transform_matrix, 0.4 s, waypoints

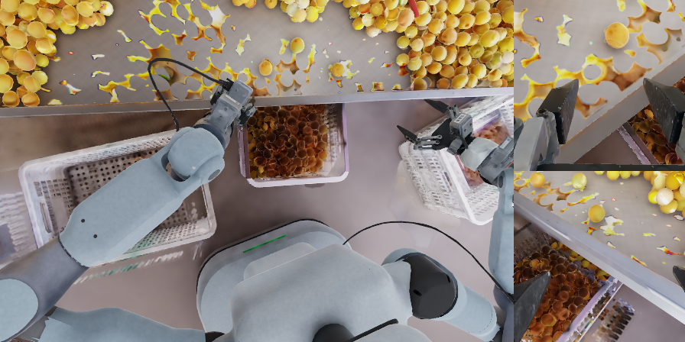R 304 -447 531, 75 30 -59, 39 -92 3, 101. L 498 -54 507, 42 -53 -74, -79 -61 0, 55. Camera 348 91 1318, -6 -13 -99, -34 -93 15
right matrix: 0.532 0.392 0.751 0.304 0.250 -0.920 0.303 -0.447 0.809 0.027 -0.587 0.531; gripper: 0.101
left matrix: 0.450 -0.789 0.418 0.498 -0.582 -0.614 -0.532 -0.054 0.677 -0.004 -0.736 0.507; gripper: 0.055

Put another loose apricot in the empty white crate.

left matrix: 0.493 -0.765 0.414 0.542 -0.584 -0.644 -0.495 -0.135 0.645 0.003 -0.764 0.455; gripper: 0.056
